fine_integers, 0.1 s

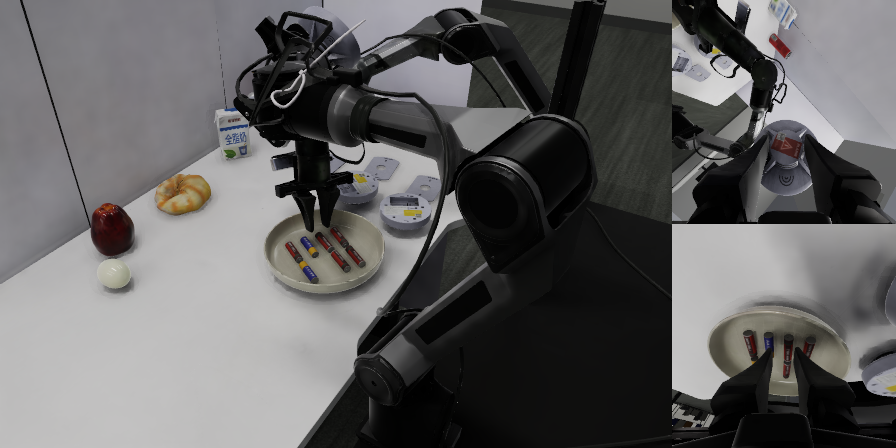R 307 27 47, -20 23 -95, -45 -88 -12, 24. L 259 92 377, 45 -88 -17, 69 22 70, 43. Camera -159 683 651, 43 -67 -60, -84 -54 -1
30674,2693,4670,-28651,6683,3642,2429,25895,9181,37741,14115,10311,-2299,4270

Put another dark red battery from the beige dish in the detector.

30641,2557,4791,-28703,6728,3742,2527,25888,9179,37721,14117,10314,-2304,1982
